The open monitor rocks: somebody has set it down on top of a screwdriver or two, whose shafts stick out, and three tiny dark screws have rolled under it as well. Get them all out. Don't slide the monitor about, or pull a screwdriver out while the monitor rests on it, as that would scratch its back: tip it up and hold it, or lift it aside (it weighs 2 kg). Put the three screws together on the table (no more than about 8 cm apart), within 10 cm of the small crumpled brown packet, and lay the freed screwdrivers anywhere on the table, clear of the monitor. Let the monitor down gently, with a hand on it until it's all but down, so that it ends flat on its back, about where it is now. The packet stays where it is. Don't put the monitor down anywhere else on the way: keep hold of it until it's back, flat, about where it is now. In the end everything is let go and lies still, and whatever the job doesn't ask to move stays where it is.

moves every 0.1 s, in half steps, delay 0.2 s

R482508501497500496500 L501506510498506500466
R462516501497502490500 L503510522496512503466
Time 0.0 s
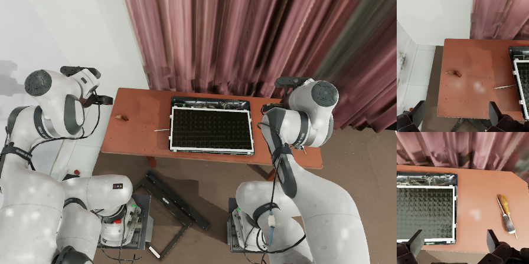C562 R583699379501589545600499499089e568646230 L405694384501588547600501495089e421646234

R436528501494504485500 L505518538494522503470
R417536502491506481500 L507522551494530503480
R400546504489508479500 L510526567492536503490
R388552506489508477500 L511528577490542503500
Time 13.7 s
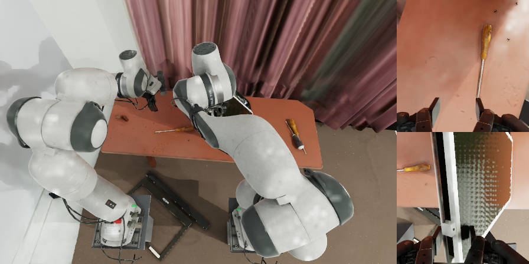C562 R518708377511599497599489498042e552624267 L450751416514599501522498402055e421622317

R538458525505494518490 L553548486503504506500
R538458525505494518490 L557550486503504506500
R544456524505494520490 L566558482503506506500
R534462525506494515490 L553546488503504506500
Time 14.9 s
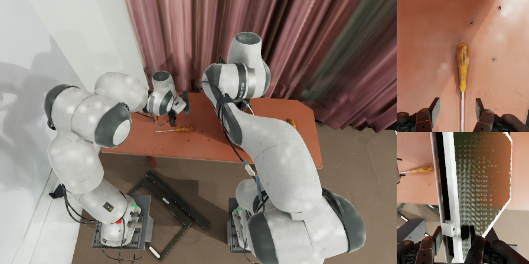C562 R532699376496600498600504498042e555626260 L474771407508600499510498400055e434627327

R518476526505494509490 L544538510
R514478524505494509490 L538534511
R510480525505494507490 L534528511
R508482525505494507490 L530524512
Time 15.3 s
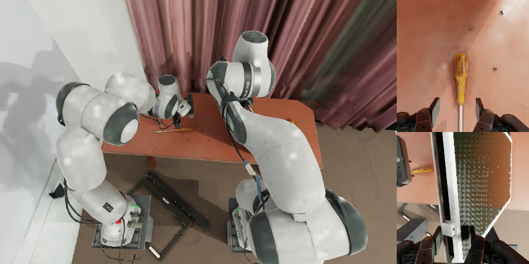C562 R534698377493600498600506498042e555626259 L479776406508600499510498400055e438630330

R506482525505494507490 L530522510
R506482525503494508490 L530522510
R506482525505494507490 L529522508
R506482525505494507490 L525518508
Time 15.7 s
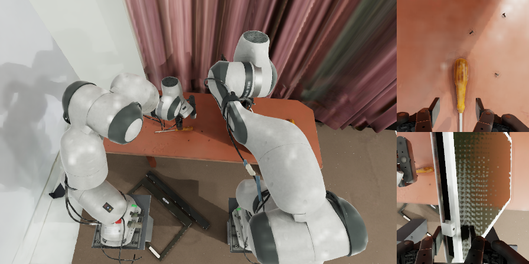C562 R535698377493600498600507498042e556626259 L481779407508600499510498400055e440631332

R506482525503494508490 L521514509
R506482525503494508490 L520510509
R506482525505494507490 L517508508
R506482525503494508490 L517506508
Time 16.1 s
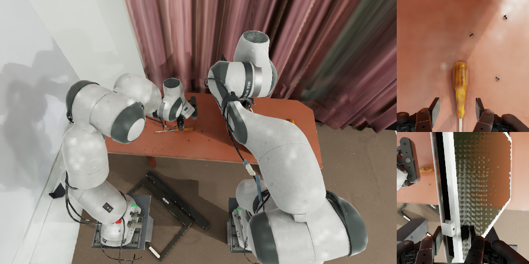C562 R535698377493600498600507498042e556626259 L482781407507600499510498400055e441632333

R506482525503494508490 L517506506
R506482525503494508490 L517506506
R506482525503494508490 L515506506
R506482525503494508490 L515506506
R503484524505494505490 L515506506
R501486524505494505490 L515506506
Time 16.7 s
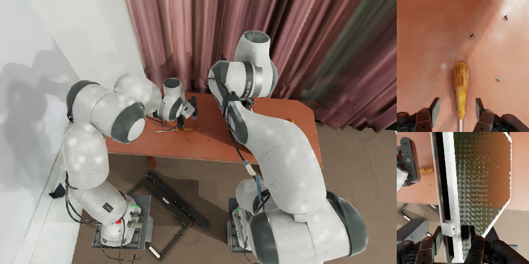C562 R535698377493600498600507498042e556626259 L483781407508600499510498400055e441633333

R499486524505494505490 L515506506
R499486524505494505490 L513506506
R499486524505494505490 L509506505
R499486524505494505490 L505504503
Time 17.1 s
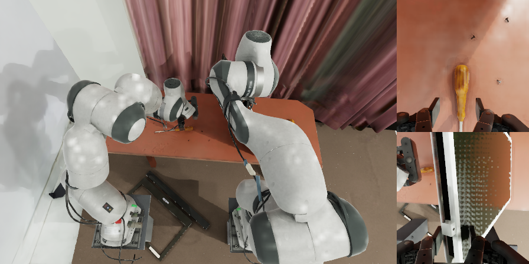C562 R535698377492600498600508498042e556626259 L484781407508600500511499401055e442633334

R499486524505494505490
R497486525505494505490
R497488525505494505490
R497488525505494503490
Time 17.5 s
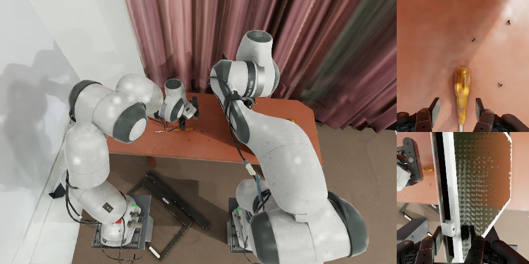C562 R536697377492600498600508498042e556626259 L485782407508600500511499401055e442633334

R497488525505494503490
R497488525505494503490
R497488525505494503490 L505512495500504500500
R497488525505494503490 L511522490500508500500
R497488525505494503490 L511522490500508500500
R497488525505494503490 L507524491500508500500
R497488525505494503490 L503524495500508500500
R497488525505494503490 L500516498500508500500
R497488525505494503490 L498516500500506500500
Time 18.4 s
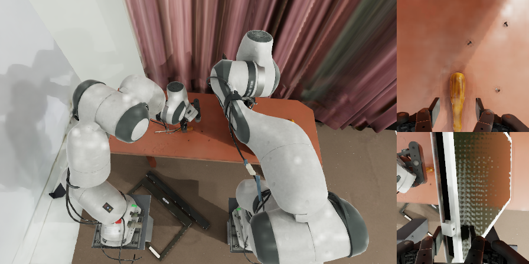C562 R536697377492600498600508498042e556626259 L487785406508600500510499400055e444635335

R497488525505494503490 L496516503500506500500
R497488525505494503490 L497516505500506500500
R497488525505494503490 L497518505500506500500
R497488525505494503490 L497518505500506498500
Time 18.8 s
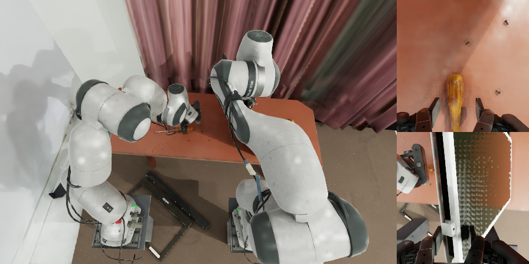C562 R536697377492600498600508498042e556626259 L487787405508600500509499400055e445636337

R497488525505494503490 L496516503500506498500
R497488525505494503490 L496510503500506498500
R497488525505494503490 L496504503502506500500
R497488525505494503490 L497500505502506500460
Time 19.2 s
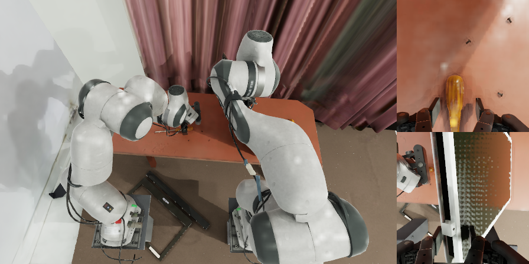C562 R536697377492600498600508498042e556626259 L487790405508600500510499400055e446637338

R497488525505494503490 L498500502500506500460
R497488525505494503490 L496500501500506500460
R497488525505494503490 L496500501500506500460
R497488525505494503490 L496500501500506500468
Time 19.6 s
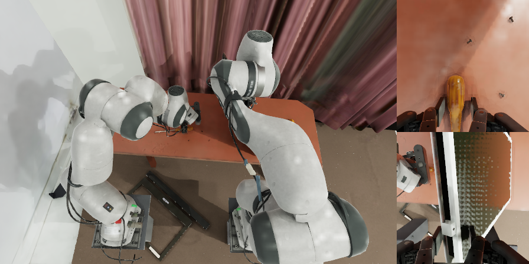C562 R536697377492600498600508498042e556626259 L487790406508600500510500400037e446638339

R497488525505494503490 L496500501500506500476
R497488525505494503490 L496500501500506500476
R495488525505494503490 L496500501500506500476
R495488525505494503490
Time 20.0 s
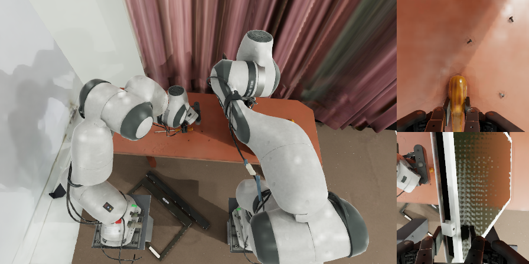C562 R536697377492600498600508498042e556626259 L487790406508600500509500400024e446638339

R495488525505494503490
R495488525505494503490
R495488525505494503490
R495488525505494503490
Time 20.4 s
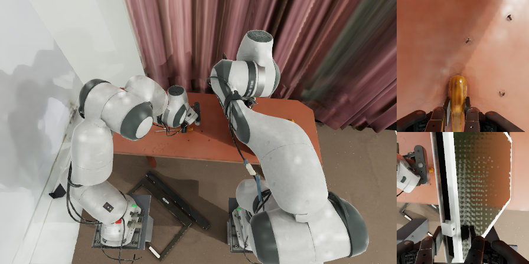C562 R536697377492600498600508498042e556626259 L487790406508600500507500400024e446638339

R495488525505494503490
R495488525505494503490
R495488525505494503490
R495488525505494503490
R495488525505494503490
R495488525505494503490
R495488525505494503490
R495488525505494503490
R495488525505494503490
R495488525505494503490
R495488525505494503490
R495488525505494503490
R495488525505494503490
R495488523505494503490
R495488525505494503490 L500482498
R495488523505494503490 L500462498
R495488525505494503490 L492436503
R495488523505494503490 L487412508
R495488523505494503490 L454414531500506500490
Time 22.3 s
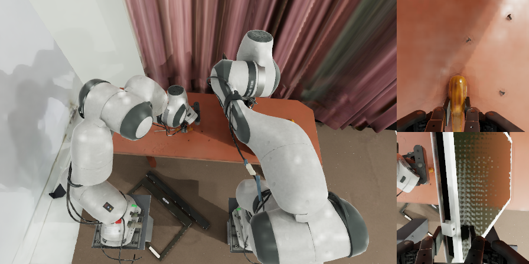C562 R536697377492600498600508498042e556626259 L487790406508600500507500400024e446638339

R495488523505494503490 L422430549502510502490
R495488523505494503490 L392454566502514502490
R495488523505494503490 L378472576501516504490
R495488523505494503490 L378482580501518504490
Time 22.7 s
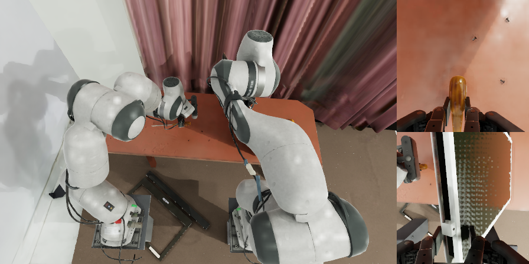C562 R536697377492600498600508498042e556626259 L484781409510600499506499400024e441634335

R495488523505494503490 L383486583501518504490
R495488523505494503490 L387490587501520504490
R495488523505494503490 L389496589501520504490
R495488523505494503490 L394500590501518504490
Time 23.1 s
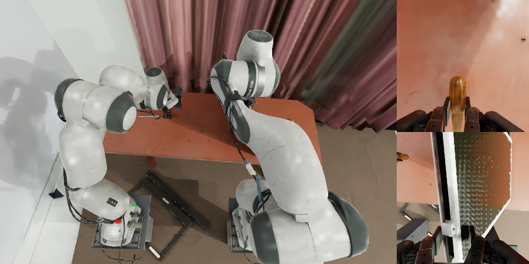C562 R536697377492600498600508498042e556626259 L463778421510599499499499400024e433633339

R495488523505494503490 L396504590501518504490
R495488523505494503490 L410520579501516506490
R495488523505494503490 L423534570499514506490
R495488523505494503490 L447548552499510506490
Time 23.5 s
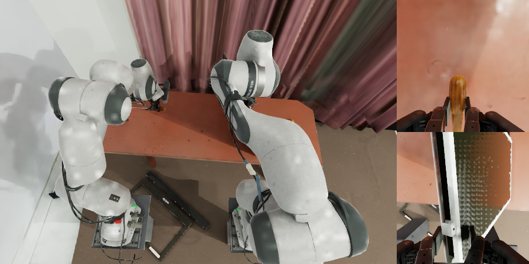C562 R536697377492600498600508498042e556626259 L448778431511599499492500400024e428635343

R495488523505494503490 L463554540499508506490
R495488523505494503490 L480548529501506504490
R495488523505494503490 L488538526501504504490
R495488523505494503490 L493520525503504504490
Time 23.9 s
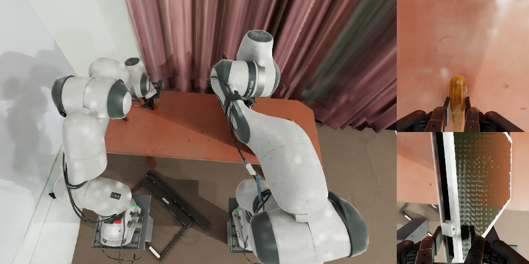C562 R536697377492600498600508498042e556626259 L438785438510599498488499401024e426641351

R495488523505494503490 L497506525505504503490
R495488523505494503490 L499498522505504503490
R495488523505494503490 L499496520505502503490
R495488523505494503490 L499496518505502503490
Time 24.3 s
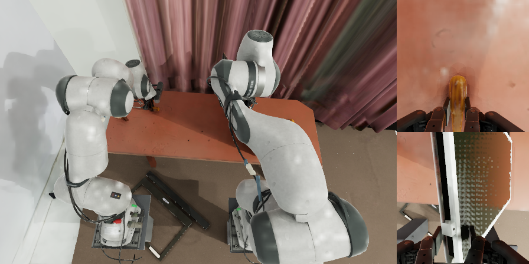C562 R536697377492600498600508498042e556626259 L437789439510599496487497401024e426644354

R495488523505494503490 L496496517
R495488523505494503490 L496498517
R495488523505494503490 L496498517
R495488523505494503490 L496496517
R495488523505494503490 L496496517
R495488523505494503490 L496496517
R495488523505494503490 L496496517
R495488523505494503490 L496498517
R495488523505494503490 L496498515
R495488523505494503490 L497500510
R495488523505494503490 L497502507
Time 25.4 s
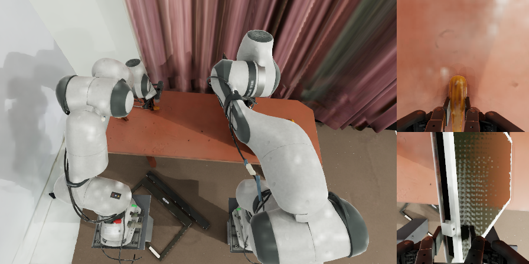C562 R536697377492600498600508498042e556626259 L437788440509600497487498401023e426644354

R495488523505494503490 L497502507
R495488523505494503490 L497502507
R495488523505494503490 L497500507
R495488523505494503490 L497500507
R495488523505494503490 L497500507
R495488523505494503490 L497500505
R495488523505494503490 L497500505
R495488523505494503490 L499500504
R495488523505494503490 L499500504
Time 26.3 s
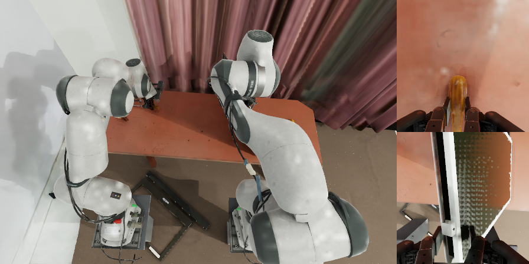C562 R536697377492600498600508498042e556626259 L437788441509600498486499401023e426644354

R495488523505494503490 L499502504
R495488523505494503490 L499502504
R495488523505494503490 L499502504
R495488523505494503490
R495488523505494503490
R495488523505494503490
R495488523505494503490
R495488523505494503490
